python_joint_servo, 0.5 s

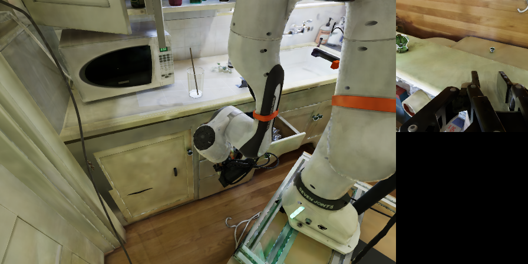R joints 9 17 4 -158 -70 143 103, 282 -6 -129, -3 -54 -84, 36 78 -51, 25. Camera 53 457 518, 50 -53 -68, -73 -68 0
arm.servo_j([0.163, 0.293, 0.065, -2.758, -1.222, 2.504, 1.802])
arm.gripper.move(0.025)

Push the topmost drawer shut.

arm.servo_j([0.175, 0.405, -0.034, -2.583, -1.517, 2.390, 1.905])
arm.gripper.move(0.026)
